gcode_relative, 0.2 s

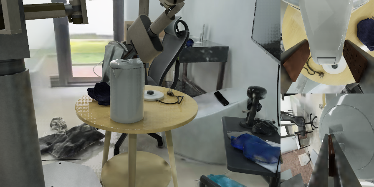R 436 -25 260, -22 76 -61, 16 -59 -79, 0. L 528 35 210, -8 -5 -100, -51 86 0, 53. Camera 41 -900 435, 44 84 -32, 89 -46 1

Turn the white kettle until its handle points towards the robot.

T1 G91 G1 X-0.5 Y0.3 Z-1.6
T2 G91 G1 X0.1 Y0.0 Z-1.5 A0.0 B0.0 C0.0 S50.9
